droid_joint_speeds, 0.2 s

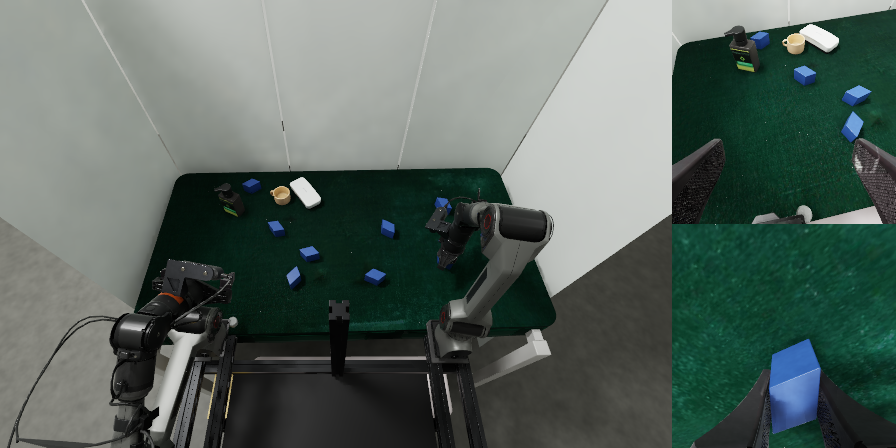R joints -9 99 -39 -3 35 -63, 240 -346 38, -1 -1 -100, 83 -56 0, 29. L joints -7 -1 -28 -3 70 5, 86 279 246, 79 -12 -61, -17 -98 -4, 100. Camera -242 -12 941, 56 0 -83, 0 -100 0

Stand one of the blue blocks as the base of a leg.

[-0.01, -0.27, -0.11, 0.00, 0.32, 0.32, 0.82, 0.00, 0.00, 0.00, 0.00, 0.00, 0.00, 0.00]
